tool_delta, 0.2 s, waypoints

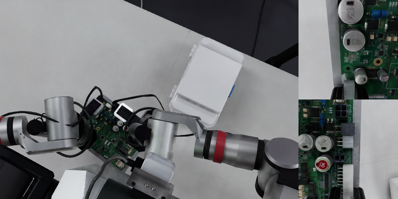R -17 1044 76, -20 97 14, 59 1 81, 13. L -203 1044 65, -1 100 0, 81 1 -59, 13. Camera 1166, 0 99 16, 100 0 0

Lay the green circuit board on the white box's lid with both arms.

R503505487499500503487 L509497488500500503487
